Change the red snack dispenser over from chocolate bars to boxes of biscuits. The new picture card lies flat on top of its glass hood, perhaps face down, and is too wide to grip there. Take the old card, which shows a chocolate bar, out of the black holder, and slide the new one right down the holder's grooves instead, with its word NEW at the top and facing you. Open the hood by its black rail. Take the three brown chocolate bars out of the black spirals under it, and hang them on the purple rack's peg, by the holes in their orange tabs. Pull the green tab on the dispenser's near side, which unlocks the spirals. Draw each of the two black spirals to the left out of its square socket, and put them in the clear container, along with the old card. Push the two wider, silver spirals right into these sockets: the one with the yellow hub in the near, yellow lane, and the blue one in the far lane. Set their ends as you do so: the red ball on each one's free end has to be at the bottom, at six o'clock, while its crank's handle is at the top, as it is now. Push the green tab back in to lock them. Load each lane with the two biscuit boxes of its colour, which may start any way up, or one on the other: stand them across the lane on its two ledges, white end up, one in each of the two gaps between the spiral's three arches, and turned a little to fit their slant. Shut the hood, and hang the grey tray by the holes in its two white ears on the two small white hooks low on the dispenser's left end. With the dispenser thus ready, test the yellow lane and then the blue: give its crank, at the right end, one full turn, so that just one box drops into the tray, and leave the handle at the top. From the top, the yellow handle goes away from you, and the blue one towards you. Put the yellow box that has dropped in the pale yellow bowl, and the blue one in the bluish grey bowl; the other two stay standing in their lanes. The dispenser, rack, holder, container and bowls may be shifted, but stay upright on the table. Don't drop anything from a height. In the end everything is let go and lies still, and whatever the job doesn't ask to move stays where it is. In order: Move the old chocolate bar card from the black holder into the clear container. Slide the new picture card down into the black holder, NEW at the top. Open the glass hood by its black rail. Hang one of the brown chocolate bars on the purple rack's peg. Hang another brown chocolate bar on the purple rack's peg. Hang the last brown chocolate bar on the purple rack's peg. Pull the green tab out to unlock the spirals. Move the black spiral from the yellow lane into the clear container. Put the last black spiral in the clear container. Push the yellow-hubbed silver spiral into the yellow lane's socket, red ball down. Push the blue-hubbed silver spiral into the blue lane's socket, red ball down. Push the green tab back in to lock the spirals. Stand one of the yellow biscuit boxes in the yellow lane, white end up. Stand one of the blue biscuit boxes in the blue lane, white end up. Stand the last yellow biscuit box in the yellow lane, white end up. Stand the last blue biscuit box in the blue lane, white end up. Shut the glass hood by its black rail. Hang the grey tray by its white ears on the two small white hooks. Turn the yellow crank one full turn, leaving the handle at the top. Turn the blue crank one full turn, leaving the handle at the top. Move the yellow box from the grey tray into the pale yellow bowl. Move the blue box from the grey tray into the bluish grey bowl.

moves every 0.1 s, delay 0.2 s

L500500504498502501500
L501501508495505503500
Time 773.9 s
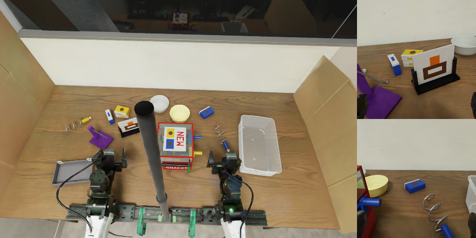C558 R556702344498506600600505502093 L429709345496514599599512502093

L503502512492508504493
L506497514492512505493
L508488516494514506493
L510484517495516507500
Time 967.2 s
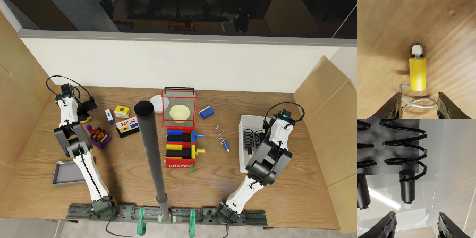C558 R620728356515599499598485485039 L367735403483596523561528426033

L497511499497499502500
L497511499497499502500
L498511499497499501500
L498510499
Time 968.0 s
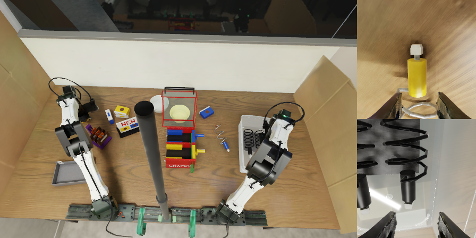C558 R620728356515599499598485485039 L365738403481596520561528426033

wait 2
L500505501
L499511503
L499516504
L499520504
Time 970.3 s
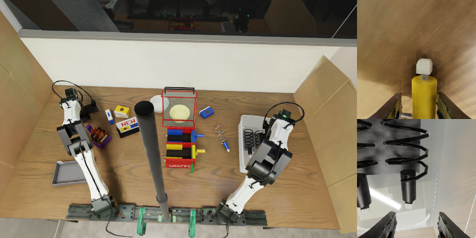C558 R620728356515599498598485485039 L364746406480596521562529427033

L501502499
hold
hold
hold
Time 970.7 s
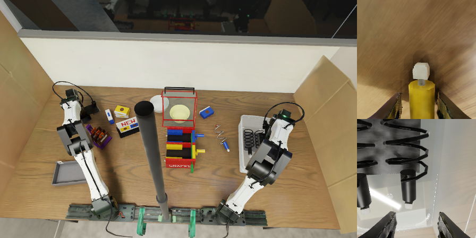C558 R620728356515599498598485485039 L364747405481596520562528426033

hold
hold
hold
hold
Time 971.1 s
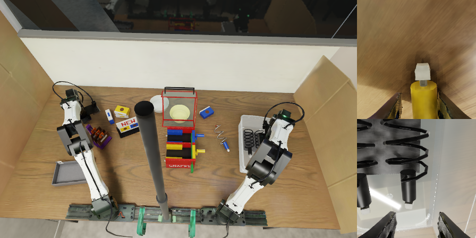C558 R620728356515599498598485485039 L364747405481596520562528426033

hold
hold
L500499500500500499467
L500499500500500500467
L500498502500500500479
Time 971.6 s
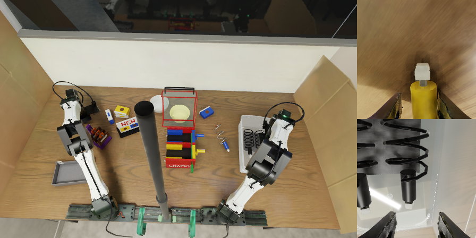C558 R620728356515599498598485485039 L364748405481596519562527426022

L500499502500500500479
L499498502501500500479
L499489502
L500479502
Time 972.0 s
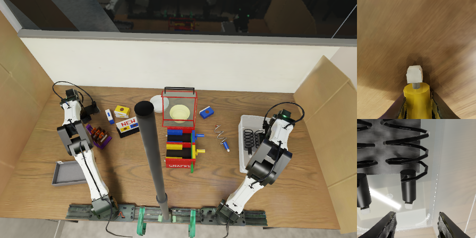C558 R620728356515599498598485485039 L364748405481596519562526426022

L500468503
L500461505
L507461502503501501490
L515463499503502500490
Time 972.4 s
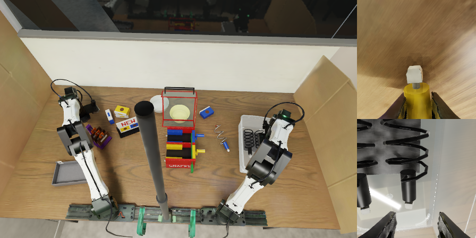C558 R620728356515599498598485485039 L365741404482597518562525426022

L529451493503504500490
L539432490505506500490
L548417486507508500490
L553413485508508499490
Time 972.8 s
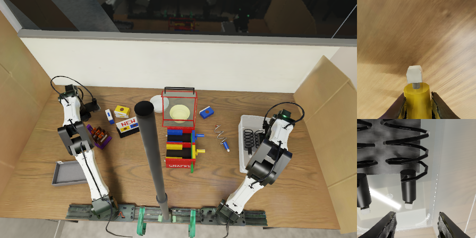C558 R620728356515599498598485485039 L372735401485598514560520423022

L558423479507509498490
L561434477505509498490
L565446473504510497490
L567451471504510497490
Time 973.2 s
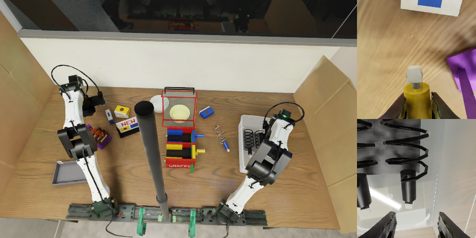C558 R620728356515599498598485485039 L390712396489597520552523418022

L570459468504510496490
L572463467505510496490
L574473465504509495490
L574481464504509495490
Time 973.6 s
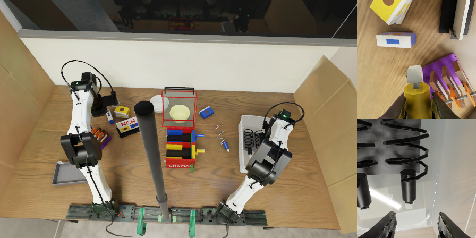C558 R620728356515599498598485485039 L413701388495597522541523412022

L573490464504509495490
L572495466504509495490
L571501465503508495490
L570505466503508495490
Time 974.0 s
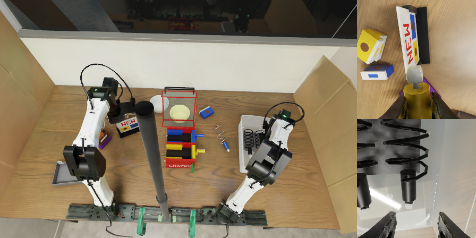C558 R620728356515599498598485485039 L442700376503597524527522406022

L569508466503507495490
L568510467503507494490
L566511468502506495490
L564512469502506495490
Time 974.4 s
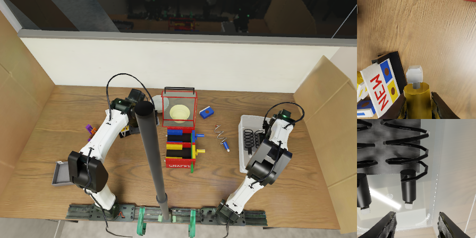C558 R620728356515599498598485485039 L464705367510596524515523404022

L564512471502506495490
L564513472502505496490
L559514475501505497490
L554517478500504499490
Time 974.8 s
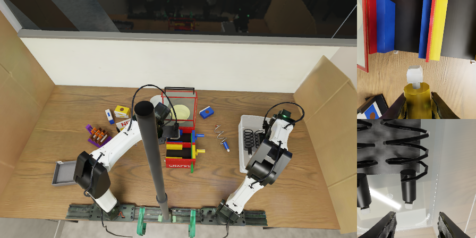C558 R620728356515599498598485485039 L489708357520595525504525403022

L539516485500502500490
L530510492502500499490
L516507500503499498490
L507508503504498498490
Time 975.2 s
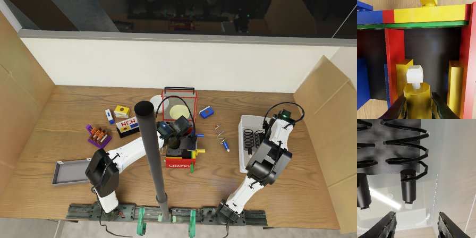C558 R620728356515599498598485485039 L507717349522595521497522403022

L499506503503498499490
L494506499
L494503498
L495501499
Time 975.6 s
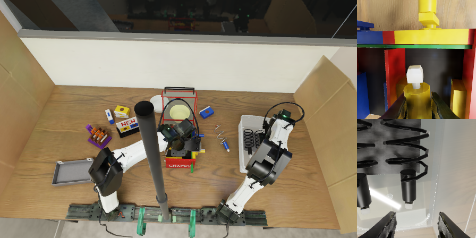C558 R620728356515599498598485485039 L509718350524594523498524403022

L495502499
L495502499
L496500499
L498497500
